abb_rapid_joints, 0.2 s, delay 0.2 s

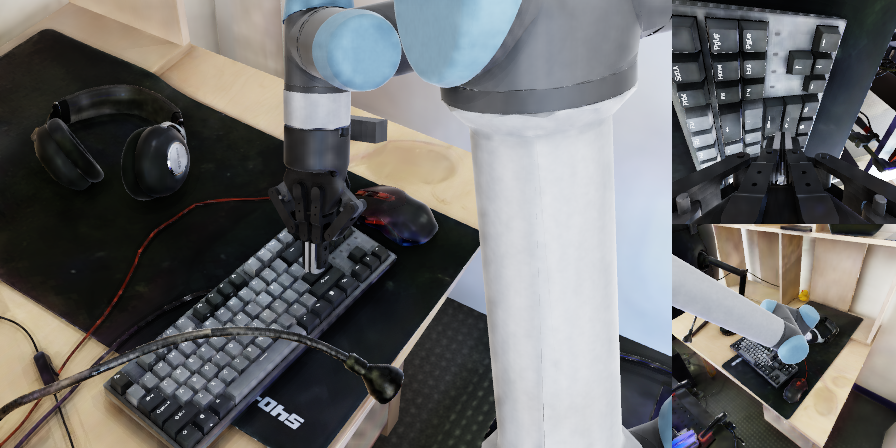R joints -219 -65 106 -102 -79 53, 460 -142 66, -24 45 -86, -96 2 28, 1. Camera 88 448 852, 35 -60 -72, -86 -50 0
MoveAbsJ [-219.4,-65.0,106.2,-102.5,-78.7,52.8], vmax, fine, tool0;
g_MoveTo 1.2;

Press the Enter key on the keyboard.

MoveAbsJ [-219.6,-64.4,106.3,-103.2,-78.9,52.6], vmax, fine, tool0;
g_MoveTo 0.2;
